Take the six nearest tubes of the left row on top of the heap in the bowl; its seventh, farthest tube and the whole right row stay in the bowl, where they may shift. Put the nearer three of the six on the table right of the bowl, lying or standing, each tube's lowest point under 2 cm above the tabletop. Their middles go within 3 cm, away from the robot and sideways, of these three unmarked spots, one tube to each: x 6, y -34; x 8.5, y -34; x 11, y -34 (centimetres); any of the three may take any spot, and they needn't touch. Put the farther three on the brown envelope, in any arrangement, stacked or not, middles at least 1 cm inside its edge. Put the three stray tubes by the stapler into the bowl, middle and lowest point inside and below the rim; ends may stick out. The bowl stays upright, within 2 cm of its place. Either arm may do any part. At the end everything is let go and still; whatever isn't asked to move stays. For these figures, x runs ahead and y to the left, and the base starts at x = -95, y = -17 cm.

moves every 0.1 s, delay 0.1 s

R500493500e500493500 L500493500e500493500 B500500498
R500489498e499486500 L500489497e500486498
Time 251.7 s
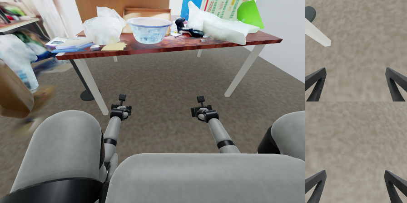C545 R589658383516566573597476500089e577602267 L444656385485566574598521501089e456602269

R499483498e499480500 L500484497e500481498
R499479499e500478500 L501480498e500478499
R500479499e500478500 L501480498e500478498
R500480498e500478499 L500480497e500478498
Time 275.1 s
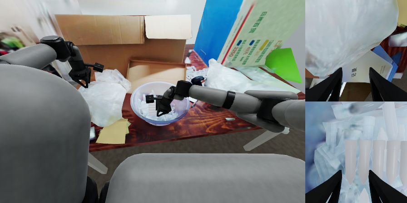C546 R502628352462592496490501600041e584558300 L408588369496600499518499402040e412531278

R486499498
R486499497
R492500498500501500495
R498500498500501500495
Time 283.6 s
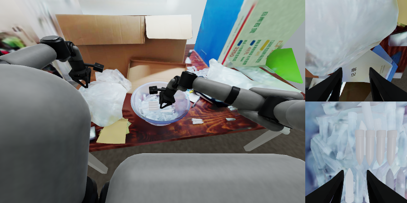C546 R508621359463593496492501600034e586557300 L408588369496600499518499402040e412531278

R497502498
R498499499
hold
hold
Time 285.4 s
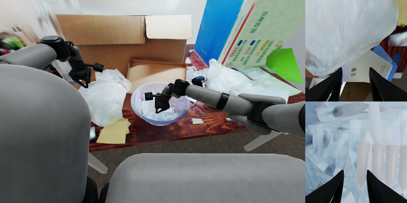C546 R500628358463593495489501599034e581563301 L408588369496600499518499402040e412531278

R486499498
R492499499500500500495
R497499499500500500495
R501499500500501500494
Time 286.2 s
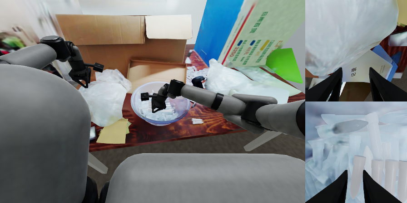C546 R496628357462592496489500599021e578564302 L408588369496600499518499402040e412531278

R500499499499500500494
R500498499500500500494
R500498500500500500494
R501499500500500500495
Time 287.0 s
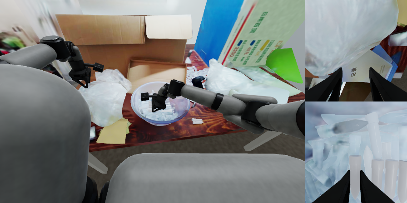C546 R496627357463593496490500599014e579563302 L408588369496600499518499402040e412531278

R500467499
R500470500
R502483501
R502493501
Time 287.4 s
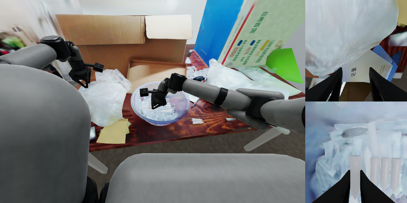C546 R496618357463593496489500599014e580559303 L408588369496600499518499402040e412531278

R501497500
R501497499
R501497499
R501498499
R499498500
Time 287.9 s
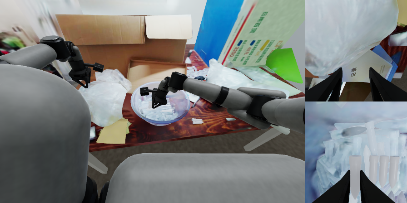C546 R497618356463593496489500599014e580558303 L408588369496600499518499402040e412531278

R499498500
R499498500
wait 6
R501486500
R502474500
R513456503501500501500
R527450503501500502500
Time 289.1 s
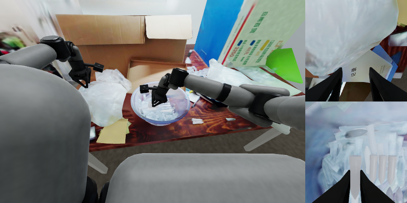C546 R497609356462592494488502599014e584555302 L408588369496600499518499402040e412531278

R550464505501502504500
R564482503500503506500
R573500500498504506500
R573507498497503506500
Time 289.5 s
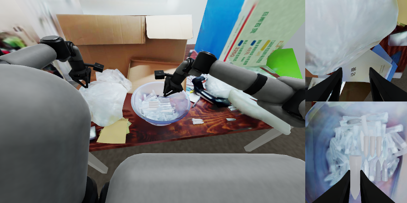C546 R519596358453588497492499600014e599548293 L408588369496600499518499402040e412531278

R571506498498502506500
R570505498499503506500
R571505498498503506500
R571506498498503506500
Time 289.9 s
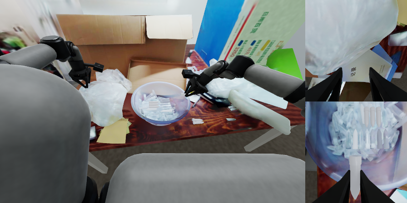C546 R546596359443582497494499600014e611545279 L408588369496600499518499402040e412531278

R562526499498503505500
R548543498498502504500
R521561495498501503500
R502569496
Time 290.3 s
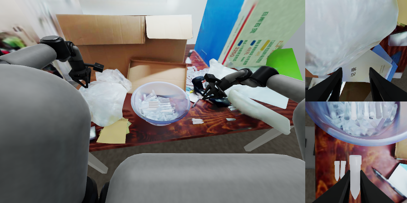C546 R568610359439580498498501600014e614548273 L408588369496600499517499402040e412531278

R492561499
R490554500
R495541501
R496531501
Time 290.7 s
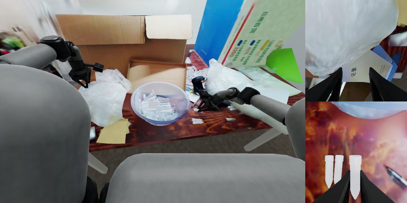C546 R566632359439579498498501600014e610561275 L408588369496600499517499402040e412531278

R496519501
R498511501
R498504501501500500514
R499502502501500500512
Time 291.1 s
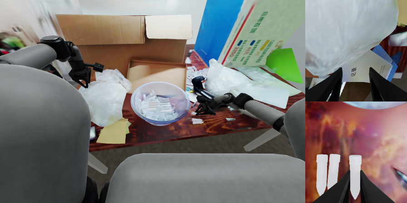C546 R564637359438579497497501600018e608565275 L408588369496600499518499402040e412531278

R500501501501500500508
hold
hold
hold
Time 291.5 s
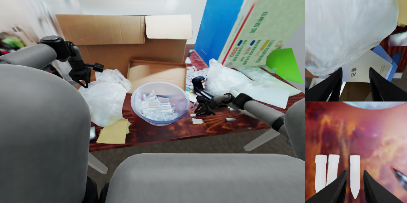C546 R564637359438578497497501600025e608565275 L408588369496600499518499402040e412531278

hold
hold
hold
hold
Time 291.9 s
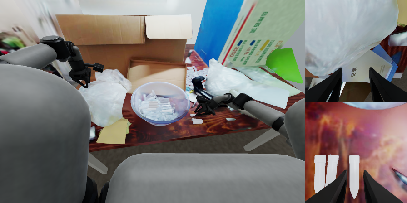C546 R564637359438578498497500600025e608564275 L408588369496600499518499402040e412531278

R502488500 L511500500
R504477500 L522501499500501499500
R511461499500500498500 L543502499501502498500
R518451499500500497500 L557503499501502497500
R524465498500499487500 L568504499501503497500e509493510
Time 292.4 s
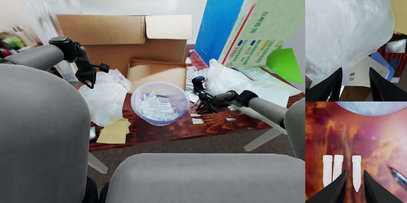C546 R567627358439579498497500600025e611558274 L421589368498600499517499402040e413530279

R527482498500499478500 L572503500501503497500e513493515
R525492495500499476500 L574499502502504497506
R525496494500499477500 L575498503503504497506
R530499494500499476506 L574502501502503497506
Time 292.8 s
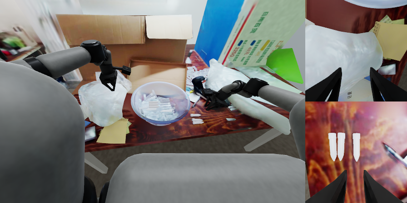C546 R578623357467594499497500600025e614548273 L450591368502600499514499401045e418531286

R531499495500500475506 L574505499501503497500e524502526
R529497496500499476506 L573503500502503497500e528499527
R528497495500499477500 L574498501502503497500
R529498495500500476500 L571504501502502497500
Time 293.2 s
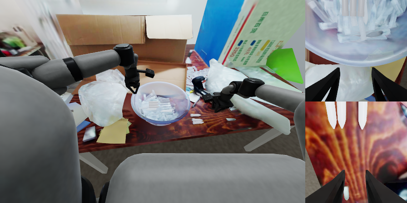C546 R592625356503600500497500600032e614545273 L479594367506600500511500401047e429534296

R528498495500500476500 L572511499501503497500
R525499496500500478500 L560529500501503498506
R520501496500499479500 L549544500501502498506
R518509496500500485505 L528553496e522530508
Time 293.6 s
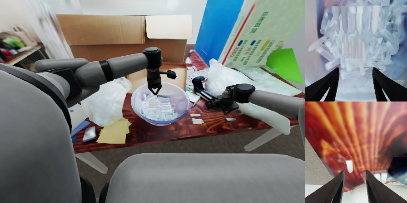C546 R605626353537593501496500600032e614546273 L504602368510599503507502400052e441541304

R517516495500501492505 L513552496e514526503
R516517495499501497500 L503536499
R509518495e498502501 L502526498
R504510497e498499502 L503513499
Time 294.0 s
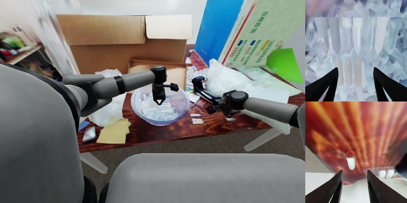C546 R612633352545589501496501600036e613548274 L506619367510600501508500400052e445549306

R499501500 L501505500
R497495504
R497495504
R497497503
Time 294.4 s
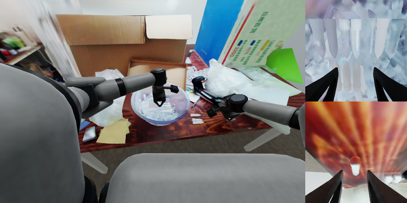C546 R612635350545590499496502600036e612548274 L506620366510600501508500400052e446551305

R497497503
R498497502
R499497501
R500498500
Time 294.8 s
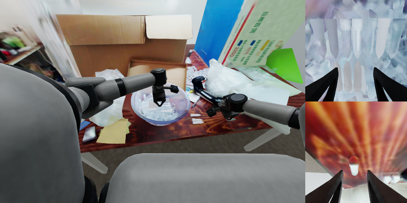C546 R611634351544590500496502600036e612548274 L506620367510600501508501400052e446551305

R500498500
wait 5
R506502500 L502506499
R511504500 L503514498
R516507499 L503515496
R516510497500499500500 L501512497
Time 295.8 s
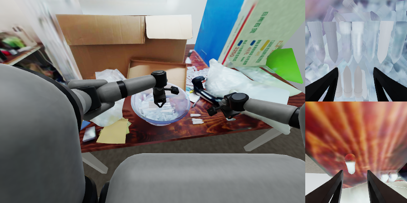C546 R613635353543590501496500600036e612548274 L507624366510599502508501400052e447553305

R514510496 L501508499
R514507496 L500508500
R509504498 L495505498
R505503498 L490501497
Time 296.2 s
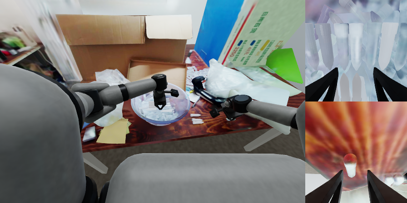C546 R618637352543590502495500600036e613549273 L508628366510599502508501400052e447555305

R501503498 L486499497
R501504498 L487498497
R501504498 L488498497
R502504499 L487499497
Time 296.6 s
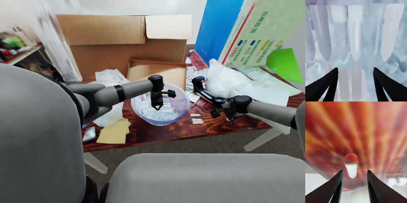C546 R619638352543590501495501600036e613549273 L502628366509600503508502400052e443555303

R502503499 L486499496
R501504499 L486499495
R499504499 L491498497
R499504499 L496498498
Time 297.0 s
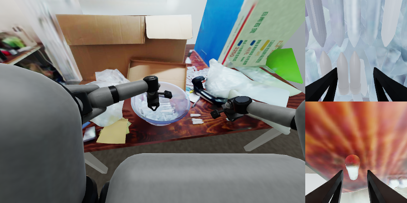C546 R619639351543590501496501600036e613550273 L497628365508600502508502400052e440554302

R500502500500499500495 L500498498499499499495
R501501500500499499495 L501498498499499499495
R501501499500499499494 L501498498499500499494
R501501499499500500494 L501498498499500499494
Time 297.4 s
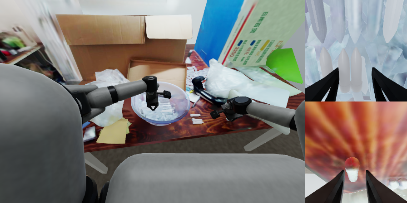C546 R619640352544590502495501600031e613550273 L497628365508600502508502400047e440554302

R500501499499500500494 L501498498499499499494
R500499500500500500494 L500498498499500500494
R499499499500500500494 L500498499499500500494
R499499499500500500494 L500498499500500500494
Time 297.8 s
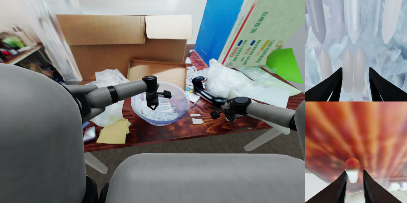C546 R619640351544590501495501600021e612551274 L497628365509600502508501400036e440554302

R500499499500500500494 L500498499500500500494
R500498500500500500494 L500498500500500500494
R501498500500500500494 L500498500500500500494
R500499500500500500495 L499499500500500500494
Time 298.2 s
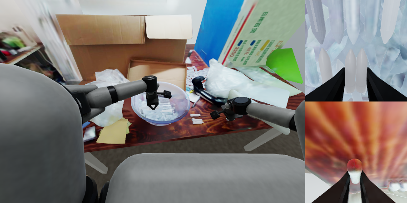C546 R619640351544590501495501600014e612551274 L497628365509600502508501400030e440554301

R500499500500500500495 L500499500500500500495
R500498500500500500495 L500498500500500500495
R497485501500500500507 L500485499500500500507
R494473502 L500472499
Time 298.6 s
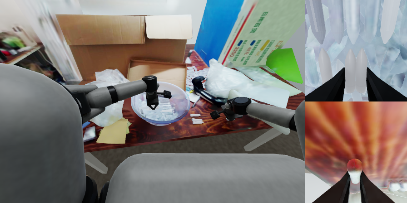C546 R618640351543590501494501600014e613549273 L497628364510600501508501400030e439553301

R494467504 L499468500
R498469503 L499470502
R500482500 L499483500
R500493498 L499492500
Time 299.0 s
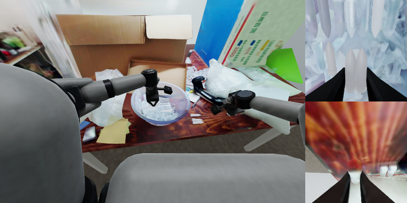C546 R616629354544590503494499600014e614545273 L497618364509600502508501400030e438549302

R500498498 L500497500
R500499497 L500497500
R500499497 L500497500
R500499498 L500497500
